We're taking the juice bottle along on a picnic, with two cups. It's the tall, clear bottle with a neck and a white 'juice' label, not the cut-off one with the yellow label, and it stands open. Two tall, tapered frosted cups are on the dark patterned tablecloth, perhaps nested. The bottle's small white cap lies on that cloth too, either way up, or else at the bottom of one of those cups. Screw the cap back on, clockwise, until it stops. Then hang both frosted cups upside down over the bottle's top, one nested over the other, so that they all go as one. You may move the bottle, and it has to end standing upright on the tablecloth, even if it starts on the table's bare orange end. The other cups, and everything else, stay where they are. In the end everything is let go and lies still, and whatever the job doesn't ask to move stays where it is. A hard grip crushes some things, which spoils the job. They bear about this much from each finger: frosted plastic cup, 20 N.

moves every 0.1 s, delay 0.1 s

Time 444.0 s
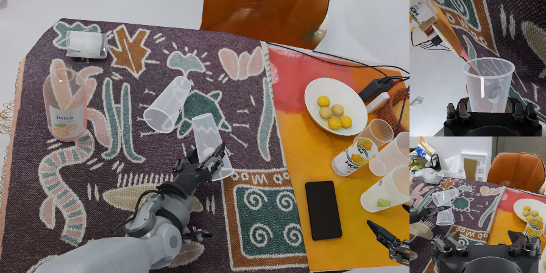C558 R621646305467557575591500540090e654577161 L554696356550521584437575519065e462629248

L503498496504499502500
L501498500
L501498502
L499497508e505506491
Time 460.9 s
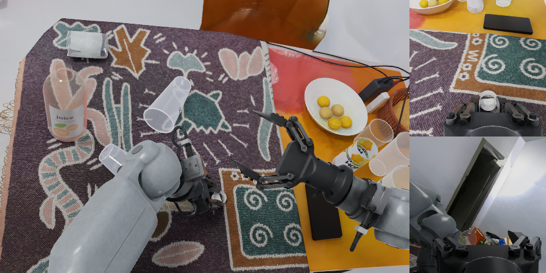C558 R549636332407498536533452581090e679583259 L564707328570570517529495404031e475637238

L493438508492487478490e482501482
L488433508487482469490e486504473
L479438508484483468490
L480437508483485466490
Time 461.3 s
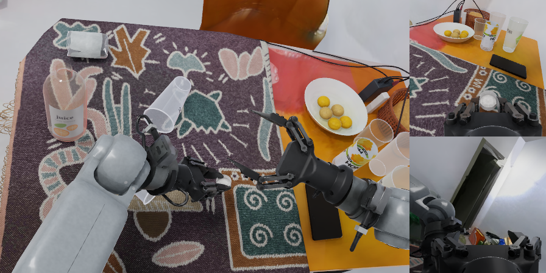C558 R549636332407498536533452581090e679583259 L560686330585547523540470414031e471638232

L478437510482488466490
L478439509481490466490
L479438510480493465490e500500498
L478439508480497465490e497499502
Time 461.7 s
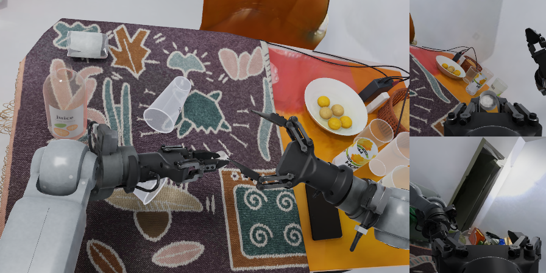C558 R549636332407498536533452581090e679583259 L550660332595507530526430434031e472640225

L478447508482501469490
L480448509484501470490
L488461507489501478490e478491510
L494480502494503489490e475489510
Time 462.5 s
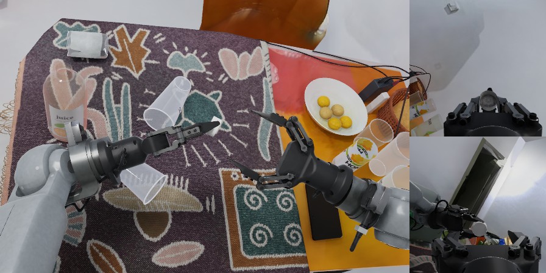C558 R549636332407498536533452581090e679583259 L539636335589467532481411459031e464636229

L502494502
L502495502
L502495502
L502494502
L502493502
L502493502
L502493502
L502493502
L502495501
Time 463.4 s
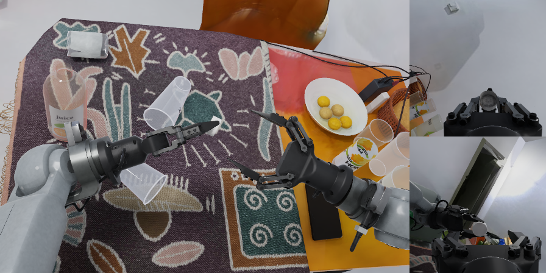C558 R549636332407498536533452581090e679583259 L539635335588466532481411459031e464636229

L501497501
hold
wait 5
R497501501
R493501502
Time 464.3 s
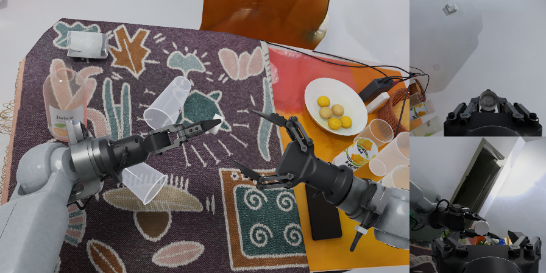C558 R548636332407498536533452581090e679583259 L539634335588466532481411458031e465636229

R486503505
R480503508
R480501508
R482499507
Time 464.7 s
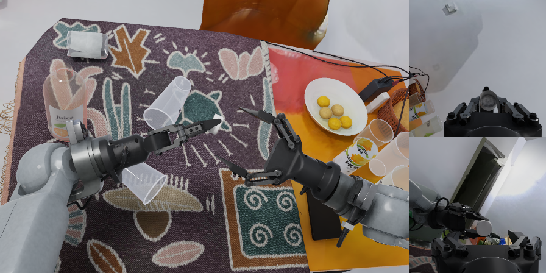C558 R542638334407498536532452581090e676587262 L539634335588466532481411458031e465636229

R488499505
R492499504
R496499503500500500460
R498499502500500500460
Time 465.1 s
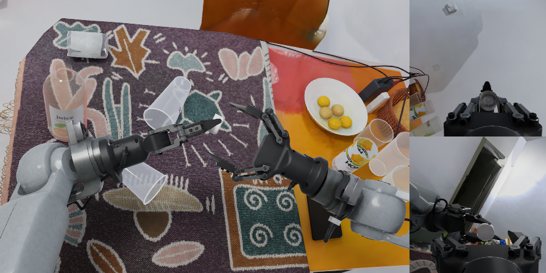C558 R538638335407498536533451581084e674589264 L539634335588466532481411458031e465636229

R500500501499500500460
R500500501499500500460
R500500501500500500460
R500500500500500500465
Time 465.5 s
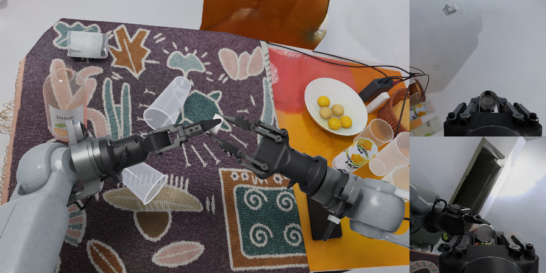C558 R538637335407498536533452581033e674590264 L539634335588466532481411458031e465636229

R500501499500500500470
R500501499500500500470
R500501499500500500470
hold
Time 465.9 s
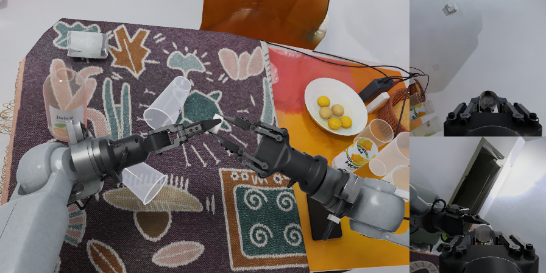C558 R538637336407498537533452581031e674590264 L539634335588465532481411458031e464636229

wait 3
L500500499500500500540
L500500499500500500540
L492503497500500500540e482492502
L483507495500500500536e475489501
L467519493500498504522
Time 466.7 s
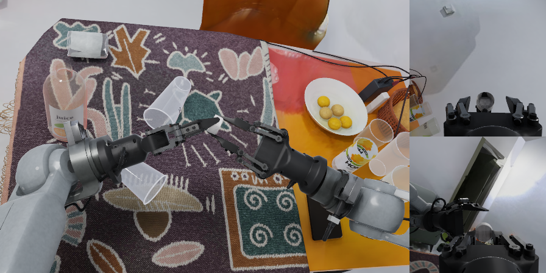C558 R538637335407498537533452581031e674590264 L536634334588464532480412457078e460634228

L455523493501496505512
L447528498505484514500e464485467
L447529505508472523500e463484446
L452524502509472528500
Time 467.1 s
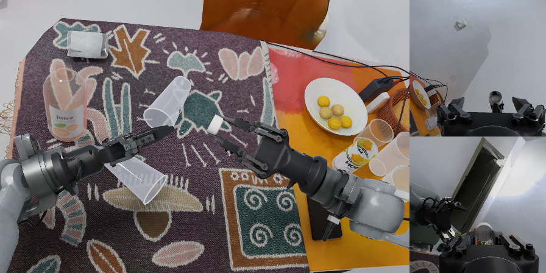C558 R538637335407498536533452581031e674590264 L518644334585476547502413451089e450630220

L456519504510475529500
L454518506509477532500
L454520506507479534500
L455519506505481535500
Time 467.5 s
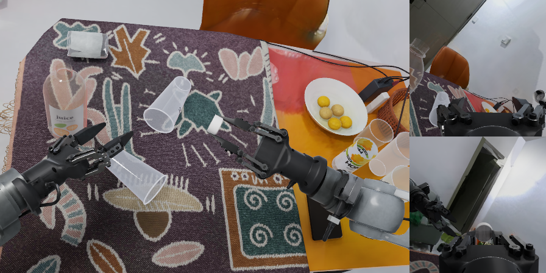C558 R538637335407498536533452581031e674590264 L495656338562509578565438456089e440622198

L456519507503482536500e490485477
L457519507500485537500e492488487
L457519508498487537500
L464523517498492527500
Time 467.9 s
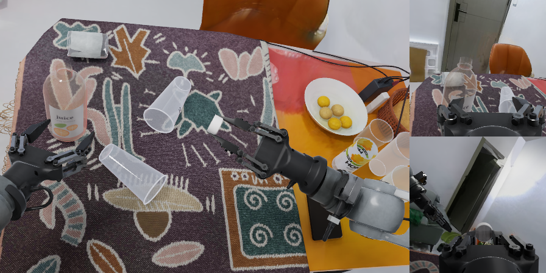C558 R538637335407498536533452581031e674590264 L477665341532533589594478475089e437617192

L474528524498496516500
L483526522499497507500
L497519516
L502510507
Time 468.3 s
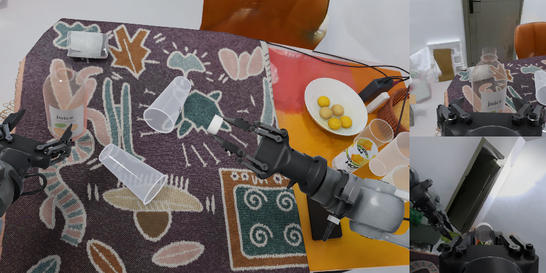C558 R538637335407498536533452581031e674590264 L468675349519541589598497481089e437619199

L500504502
L499502500
hold
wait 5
L502503506
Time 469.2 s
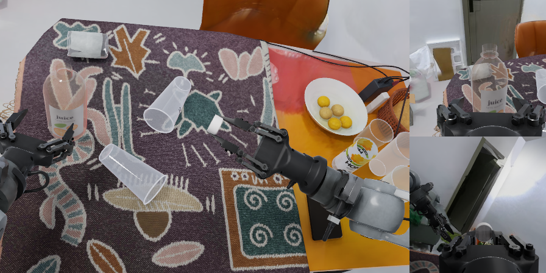C558 R538637335407498536533452581031e674590264 L468676350518541589598497481089e438621201

L504505512
L509511525
L511517535
L509517533
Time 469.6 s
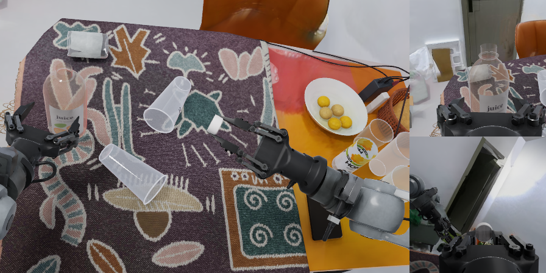C558 R538637335407498536533452581031e674590264 L472679360519540590598497481089e442624208

L505515527
L502511518
L502507512
L500504506499500501460
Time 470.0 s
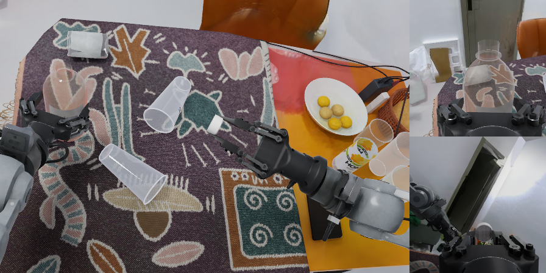C558 R538637335407498536533452581031e674590264 L473684368519541589598497481089e446628217

L501501502499500500460
L500501500500500500460
L500501499500500500460
L500501499500500500460
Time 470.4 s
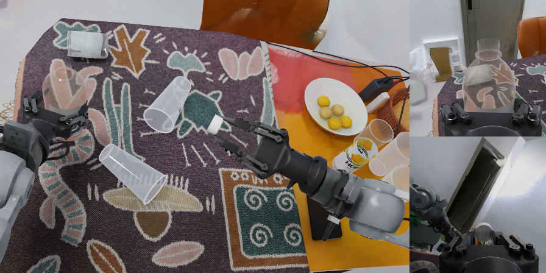C558 R538637335407498536533452581031e674590264 L473684369518541589598497481082e446628218

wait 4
R502500499505500495490 L501493498
R504500499509500490490 L501485498
R511498499519499481490 L508469495502500503490
R515496499527499474490 L517458492504501506490
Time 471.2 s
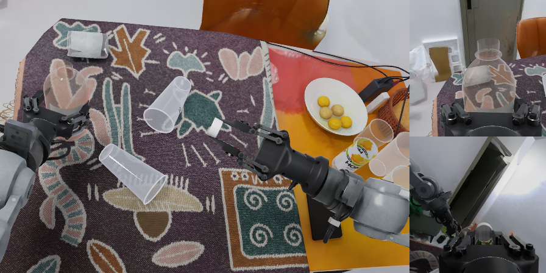C558 R539639334407507535523435573031e677586262 L474679367517542589598499482081e446628216

R519493500530497471490 L542465485511504516490
R518493498531494470490 L556476482517506526490
R519494500531491469490 L572491475516507527490
R518494499530489468490 L570492477516505528490
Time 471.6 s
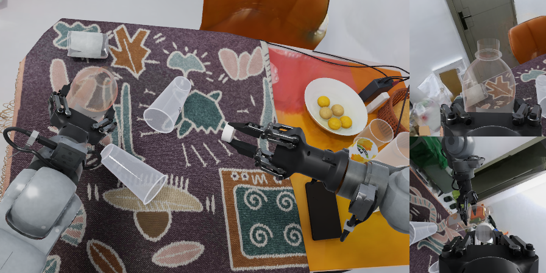C558 R546639333412531536482408535031e681576258 L492669362510528595591537480081e448629213

R519494501530487469490 L569493477515503528490
R518494500529485470490 L568494477514502529490e535519504
R512501505524485473490 L561491479511501524490e535518503
R504506508520486476490 L552491479507499518490
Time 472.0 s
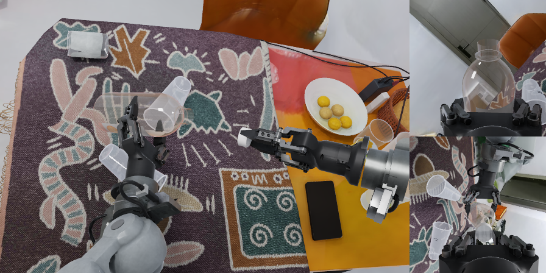C558 R552639332421551535444417494031e683570256 L516665355504513599569571487081e457635214

R493507510512492488490 L534489485504499510490
R483505507503497498490 L522490490
R489504504 L506492497
R494500501 L503495499e506503494
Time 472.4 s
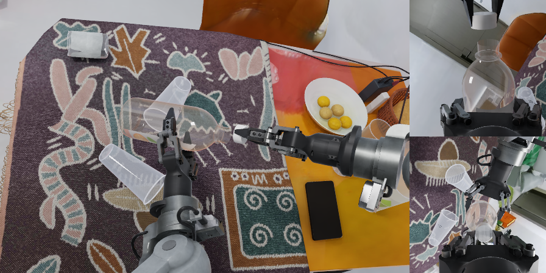C558 R550643335426558535433429477031e682572259 L529662350502510600559580491082e465638215

R498499501 Le505502494
hold
L500498501
L500498500
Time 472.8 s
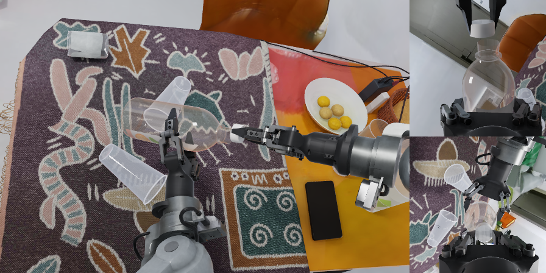C558 R549643335426558535434429477031e681573260 L529662350502510600559580491082e466639214

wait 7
R501505501500500501506
R501509502
R499511501
R495508501
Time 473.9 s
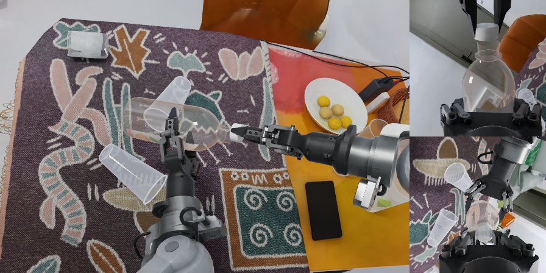C558 R550644336426557536434428477031e681574261 L529662350502509600559580491082e466639214

R493506501
R494506503
R495506505
R495506504
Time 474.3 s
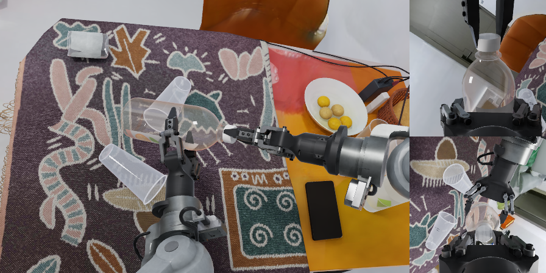C558 R547646336425557535435428477031e679576263 L529662350502509600559580491081e466639214

R497504503490507505500 L502499500
R499503501480515511500 L504498500
R500501501475520514500 L505497500
R499501500472522515500 L505497499
